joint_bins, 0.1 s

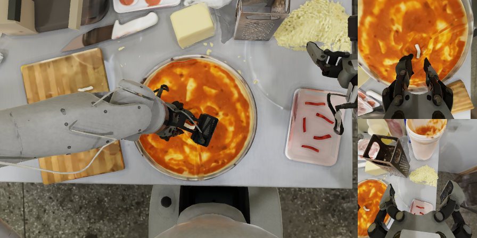R joints -69 -50 84 -135 -57 26 79, 456 -237 224, 80 13 -58, 14 -99 -3, 121. L joints 147 58 -130 -116 25 -27 -20, 284 90 60, -13 -32 -94, -93 37 0, 25. Camera 302 11 833, -1 11 -99, 0 -99 -11

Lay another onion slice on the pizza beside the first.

128 128 128 128 128 128 128 255 124 120 132 128 131 123 129 55
